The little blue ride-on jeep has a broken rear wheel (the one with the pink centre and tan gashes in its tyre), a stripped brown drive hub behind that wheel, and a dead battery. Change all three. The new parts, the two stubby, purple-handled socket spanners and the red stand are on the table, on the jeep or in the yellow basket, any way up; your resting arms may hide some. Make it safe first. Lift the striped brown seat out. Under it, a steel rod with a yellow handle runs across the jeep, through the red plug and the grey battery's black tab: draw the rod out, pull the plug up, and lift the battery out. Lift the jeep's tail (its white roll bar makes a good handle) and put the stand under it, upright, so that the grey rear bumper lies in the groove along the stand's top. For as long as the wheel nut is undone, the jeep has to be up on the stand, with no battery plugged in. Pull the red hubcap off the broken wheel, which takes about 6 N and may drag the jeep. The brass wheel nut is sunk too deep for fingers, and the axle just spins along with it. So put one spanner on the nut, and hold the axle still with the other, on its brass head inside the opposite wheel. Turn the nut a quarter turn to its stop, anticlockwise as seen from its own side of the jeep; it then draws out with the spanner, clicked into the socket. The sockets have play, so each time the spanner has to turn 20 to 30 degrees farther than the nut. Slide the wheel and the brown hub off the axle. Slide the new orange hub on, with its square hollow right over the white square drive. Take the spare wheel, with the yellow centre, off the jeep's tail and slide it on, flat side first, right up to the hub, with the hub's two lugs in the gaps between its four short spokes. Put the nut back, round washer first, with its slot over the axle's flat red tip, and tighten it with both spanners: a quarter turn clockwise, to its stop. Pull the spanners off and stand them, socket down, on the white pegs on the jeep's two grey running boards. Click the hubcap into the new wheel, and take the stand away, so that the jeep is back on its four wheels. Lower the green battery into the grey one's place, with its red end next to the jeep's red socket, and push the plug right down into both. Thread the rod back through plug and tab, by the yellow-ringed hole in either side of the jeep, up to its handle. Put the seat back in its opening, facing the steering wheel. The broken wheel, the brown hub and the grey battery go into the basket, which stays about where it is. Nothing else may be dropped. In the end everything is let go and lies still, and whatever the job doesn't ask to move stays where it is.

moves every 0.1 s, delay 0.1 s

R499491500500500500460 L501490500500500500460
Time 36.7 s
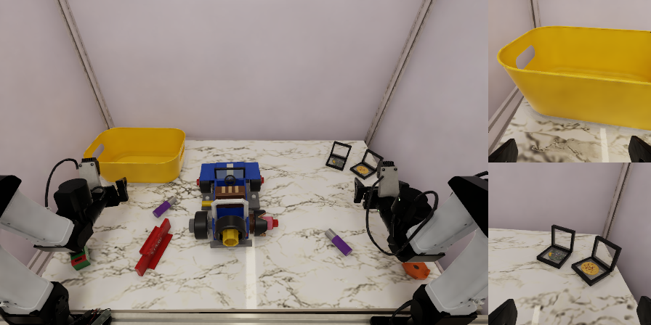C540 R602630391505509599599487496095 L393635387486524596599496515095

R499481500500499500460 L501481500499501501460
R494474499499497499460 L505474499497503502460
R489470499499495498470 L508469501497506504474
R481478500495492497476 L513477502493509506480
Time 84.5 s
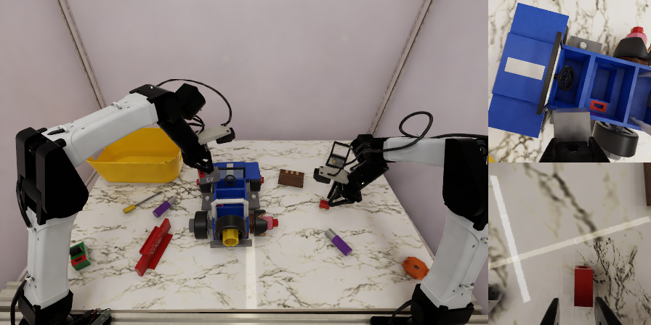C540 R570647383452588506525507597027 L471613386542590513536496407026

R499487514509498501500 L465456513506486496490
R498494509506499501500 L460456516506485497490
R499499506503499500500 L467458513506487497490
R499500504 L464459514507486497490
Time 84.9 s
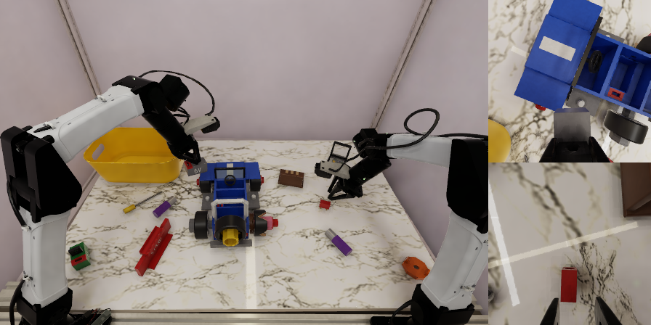C540 R570644386452587511524501597027 L461609391540590519549497413026

R499500504 L464462513506486497490
R499500504 L459463515506484497490
R499500504 L466463512506487497490
R499500504 L464464514507486497490
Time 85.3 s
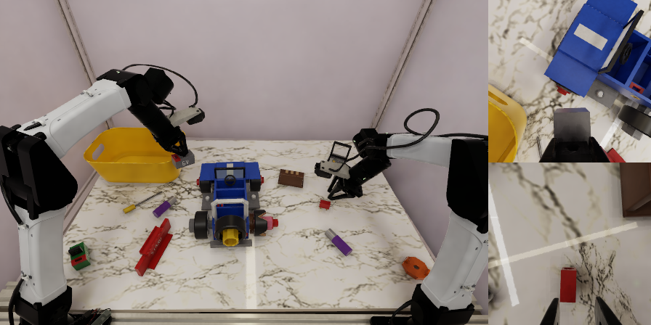C540 R570644386452587511523501597027 L450607396536590524561497421026

R499500504 L465465514507486497490
R499500504 L460467517507484497490
R499500503 L467468514507487498490
R499501502 L465471516507487498490
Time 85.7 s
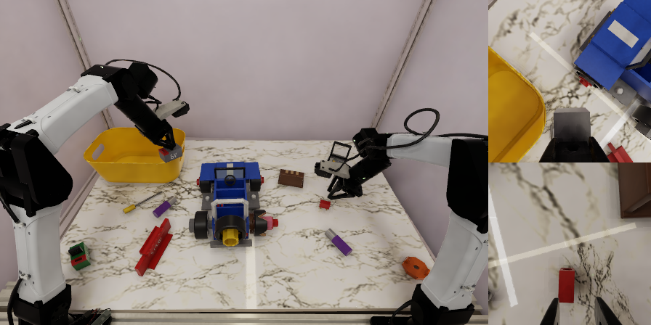C540 R570644387452587512523500597027 L440605401533590530571497430026

L465474516506487498490
L460479519505485499490
L467481517505487499490
L465487519504486499490
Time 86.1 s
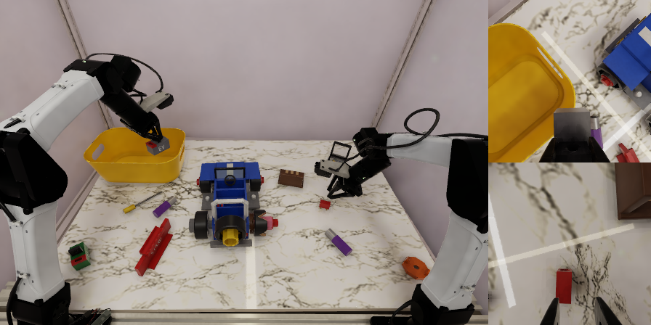C540 R570644387452587512523499597027 L429602406528589536580499440026

L466492519503486499490
L461492524504485499490
L466489521505487499490
L465490522506487500490
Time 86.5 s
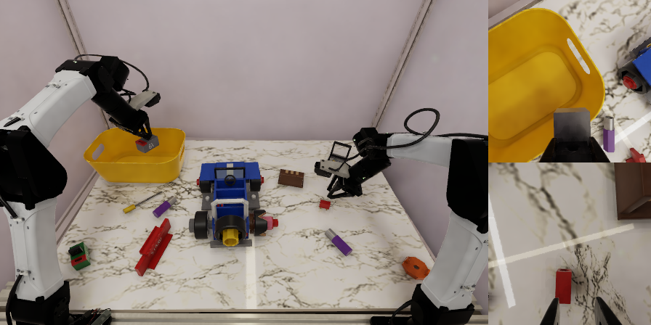C540 R570644387452587512523499597027 L419605411523590538587498451026

L466491523507487500490
L462492528507486500490
L468490525507488500490
L466492526508488500490
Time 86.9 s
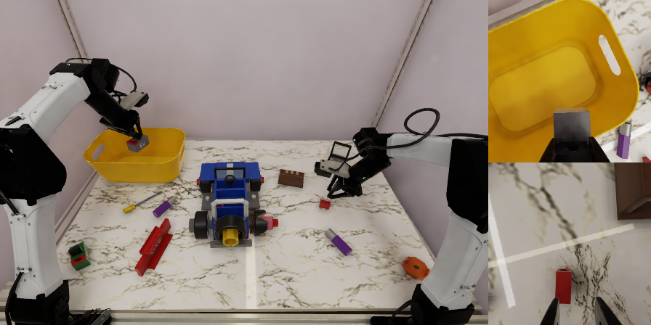C540 R570644387452587512523499597027 L410608416518590540593498463026

L466495525508488500490
L463497528508487500490
L468497524507489500490
L468503525507489500490
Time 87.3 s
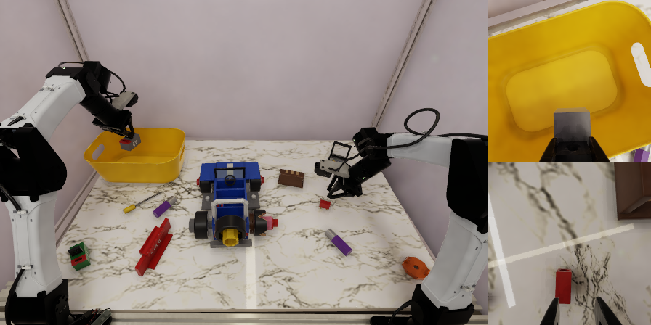C540 R570644387452587513523499597027 L400612421513590542596498473026

L470503525508489500490
L471502526509489500490
L472515525507490500490
L476526522505492500490
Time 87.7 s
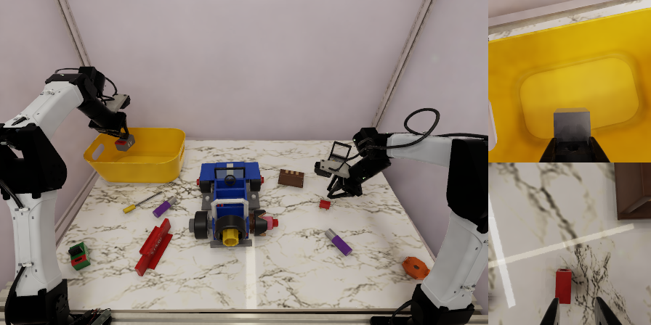C540 R570644387452587513523499597027 L393617426509588546598499483026

L484532519505495501490
L491531519506497501490
L494524519507498501490
L495519521509498501490
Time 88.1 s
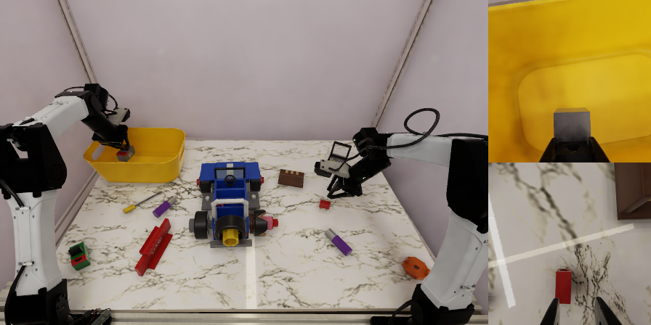C540 R570644387452587513523499597027 L390632427508590543599498486026

L496515519509499501490
L496513516508499501490
L496504515507499501490
L496501514507499501490
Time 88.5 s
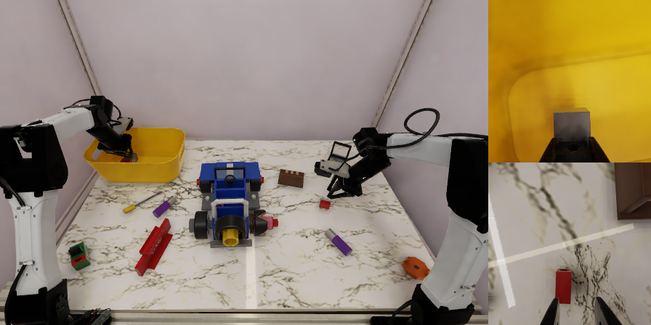C540 R570644387452587513523499597027 L390641429507589544599498487026

L496499512507499501490
L496501510506499501490
L497498509505500501490
L497496510506500501490
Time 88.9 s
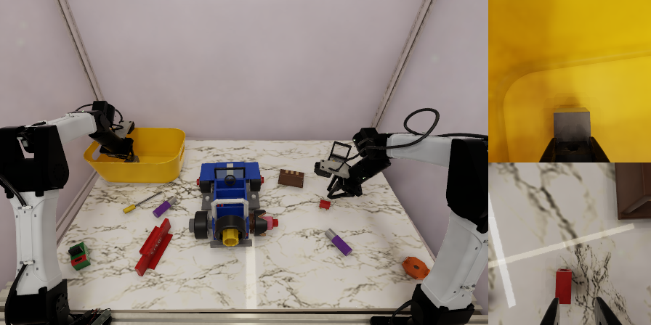C540 R570644387452587512523499597027 L390644430507589545599499487026

L496496509506500501490
L497499508505500501490
L497497508505500501490
L497495509505500501490
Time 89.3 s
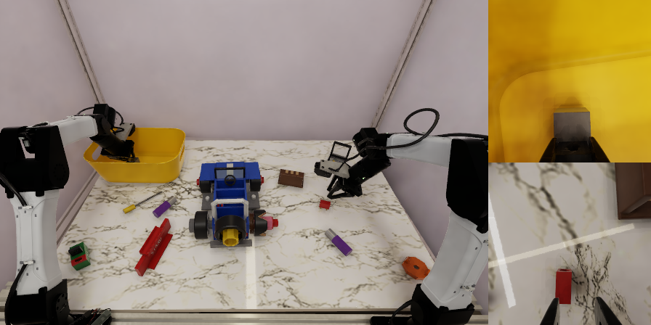C540 R570644387452587512523499597027 L390646430507588546599499487026

L497497507504500501490
L497497506503500500490
L497497505
L497496504
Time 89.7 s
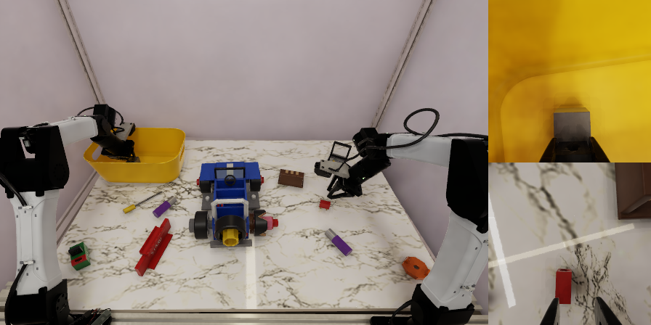C540 R570644387452587512523499597027 L390646431507588548599499487026

L498497504
L498497504
L498496504
L498497504
L499497504
L499496504
L499496504
L498497504
L498497504
L498496504
L498496504502500500514
L498497504502500500512
L498497504502500500511
L498497504
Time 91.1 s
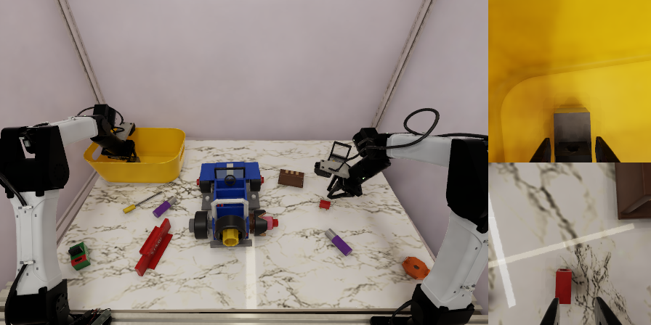C540 R570644387452587512523499597027 L390646431507587548599499487038

L499497503
L499497503
L498484498
L497472493
L496459489
L497446486
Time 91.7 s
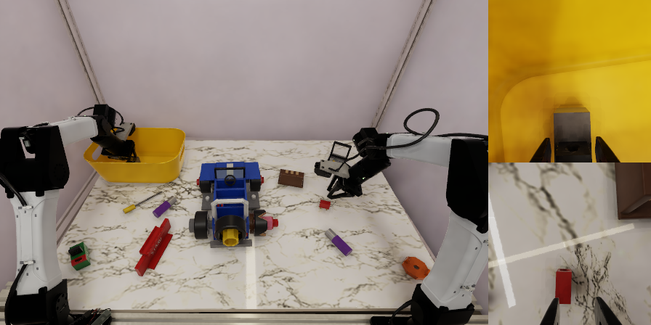C540 R570644387452587512523499597027 L390647430507588546599499487038

L499430483503499500500
L500417482504498500500
L500427488505498500500
L506432475502496499500
